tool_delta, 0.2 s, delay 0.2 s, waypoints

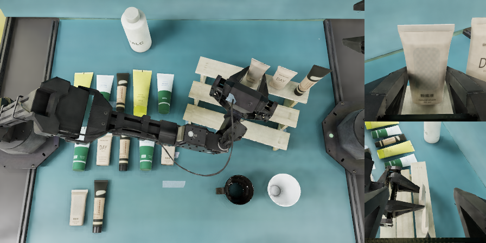R 257 374 258, -79 50 35, 41 0 91, 62. L 160 619 294, 47 13 87, 88 0 -47, 34. Camera 778, -3 96 27, 100 3 0

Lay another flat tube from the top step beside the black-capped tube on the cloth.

R499500500500500500500 L522499492500500501490
